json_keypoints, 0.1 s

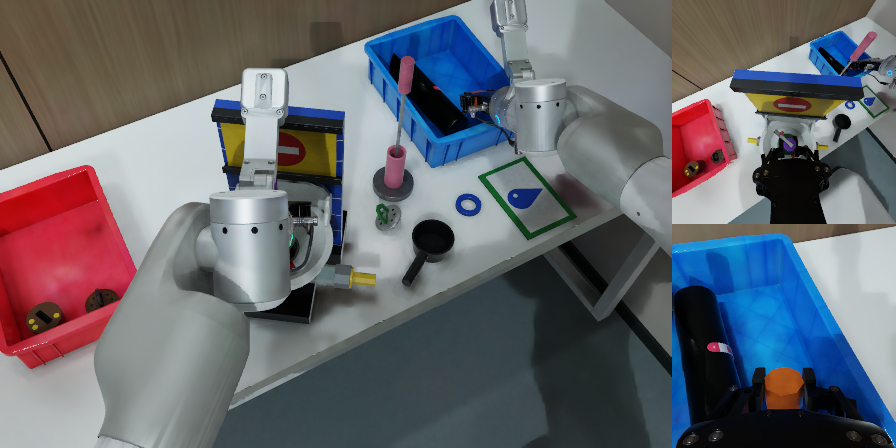R 728 -308 57, 72 -29 -64, -33 -94 5, 29. L 586 103 197, 61 -29 -74, -43 -90 0, 16. Camera 151 252 830, 50 -26 -83, -46 -89 0
{"right": {"points": [642.1, -274.0, 133.6, 736.4, -285.0, 56.2, 719.9, -331.5, 58.5]}, "left": {"points": [512.5, 137.9, 286.0, 577.9, 87.2, 197.2, 593.2, 119.6, 197.3]}}

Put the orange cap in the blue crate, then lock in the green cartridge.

{"right": {"points": [642.6, -273.4, 132.7, 739.4, -276.9, 54.8, 718.4, -337.8, 58.3]}, "left": {"points": [512.5, 137.9, 286.1, 581.3, 94.3, 197.3, 589.9, 112.4, 197.3]}}
